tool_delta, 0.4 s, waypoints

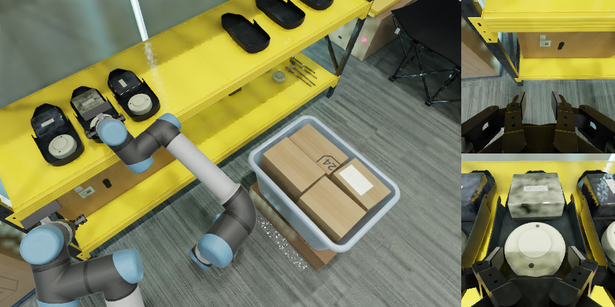R -474 904 675, -47 66 59, 79 0 62, 85. L -486 885 273, -31 87 39, 78 0 63, 35. Camera 1503, 0 86 52, 100 0 0

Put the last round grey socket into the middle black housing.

R520501442500498500501 L500500500500500500501
